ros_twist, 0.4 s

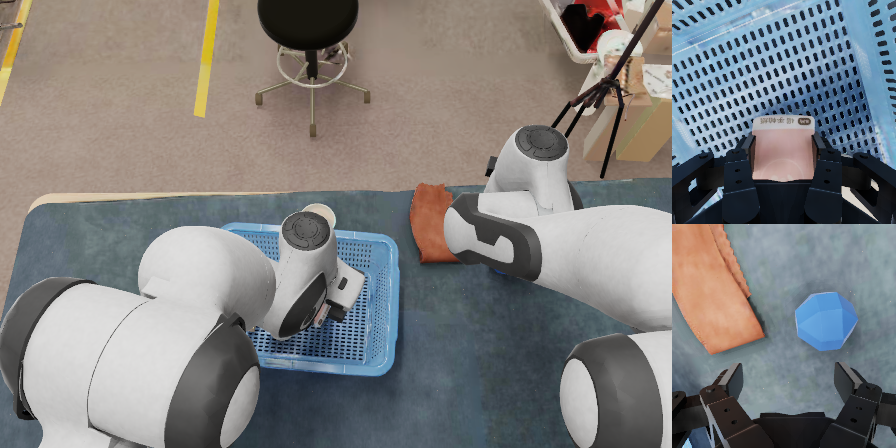R 498 -241 128, 0 -1 -100, -28 -96 1, 76. L 405 80 35, -2 0 -100, -90 43 2, 42. Camera 42 30 1137, 44 1 -90, 0 -100 -1

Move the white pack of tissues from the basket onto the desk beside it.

right_twist: {linear: {x: -0.008, y: 0.024, z: 0.049}, angular: {x: 0.00, y: 0.00, z: -0.08}}
right_gripper: {position: 0.076}
left_twist: {linear: {x: 0.001, y: 0.004, z: 0.066}, angular: {x: -0.01, y: 0.00, z: 0.00}}
left_gripper: {position: 0.002}
